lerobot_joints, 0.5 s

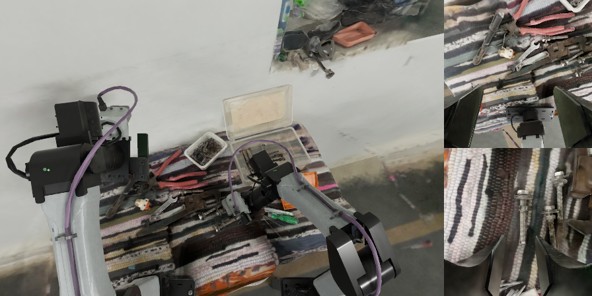R joints 27 99 62 -54 -51 -91, 209 0 73, -36 69 -62, 89 46 1, 37. L joints 10 85 109 -86 4 10, 275 273 308, 48 1 -87, -2 -100 -2, 87. Camera 50 38 875, 44 1 -90, 0 -100 -1
{"right_j1.pos": 27.0, "right_j2.pos": 98.7, "right_j3.pos": 61.9, "right_j4.pos": -53.6, "right_j5.pos": -51.5, "right_j6.pos": -91.2, "right_grip.pos": 43, "left_j1.pos": 10.1, "left_j2.pos": 84.5, "left_j3.pos": 109.0, "left_j4.pos": -86.0, "left_j5.pos": 4.3, "left_j6.pos": 10.2, "left_grip.pos": 100}

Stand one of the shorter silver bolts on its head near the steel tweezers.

{"right_j1.pos": 27.4, "right_j2.pos": 101.7, "right_j3.pos": 60.2, "right_j4.pos": -47.9, "right_j5.pos": -52.8, "right_j6.pos": -89.6, "right_grip.pos": 43, "left_j1.pos": 10.1, "left_j2.pos": 84.5, "left_j3.pos": 109.0, "left_j4.pos": -86.0, "left_j5.pos": 4.3, "left_j6.pos": 10.2, "left_grip.pos": 100}
